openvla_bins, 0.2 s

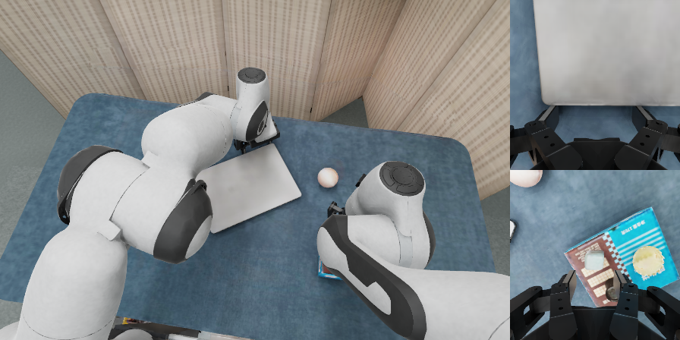R 233 156 774, 0 44 90, 81 53 -26, 44. L 5 -81 1022, 4 46 89, -91 38 -15, 85. Camera 897, 0 -44 -90

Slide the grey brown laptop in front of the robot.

128 128 128 128 128 128 134 122 108 136 134 126 118 255
